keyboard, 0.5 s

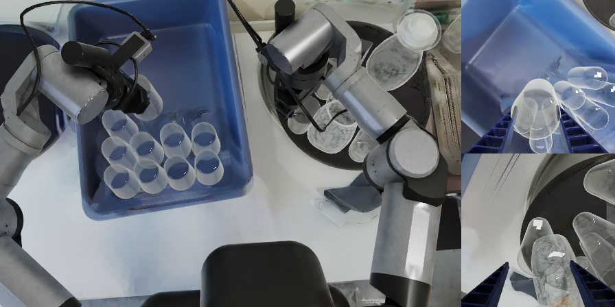R 156 1115 360, 4 100 -5, 68 1 73, 80. L -189 1024 355, 26 91 31, 77 0 -64, 52. Camera 1269, 0 98 21, 100 0 0

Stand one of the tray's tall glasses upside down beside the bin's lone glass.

R> d4 f12 s3 x1 L> a2 f36 s3 i2 j1 x42
